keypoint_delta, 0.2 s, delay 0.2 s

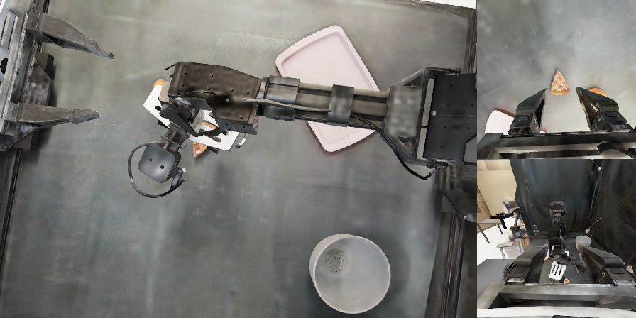R -164 423 114, 99 1 -17, -17 0 -99, 62. L -73 679 89, -6 99 -16, -88 3 47, 62. Camera 735, 0 100 7, 100 0 0

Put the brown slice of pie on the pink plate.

R500500500 L502519501500499499500500501
